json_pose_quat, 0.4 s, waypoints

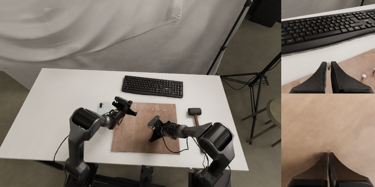R 248 -68 21, 32 31 -90, 72 -69 2, 0. L 403 96 83, 82 -40 -42, -44 -90 1, 6. Camera -104 15 946, 56 2 -83, 5 -100 1
{"right": {"position": [0.248, -0.068, 0.021], "rotation": [0.080, -0.895, -0.383, -0.214], "gripper": 0.000}, "left": {"position": [0.403, 0.096, 0.083], "rotation": [0.126, 0.821, -0.187, 0.525], "gripper": 0.006}}

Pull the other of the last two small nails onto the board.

{"right": {"position": [0.234, -0.079, 0.006], "rotation": [0.069, -0.901, -0.387, -0.186]}, "left": {"position": [0.399, 0.097, 0.086], "rotation": [0.116, 0.835, -0.176, 0.508], "gripper": 0.000}}
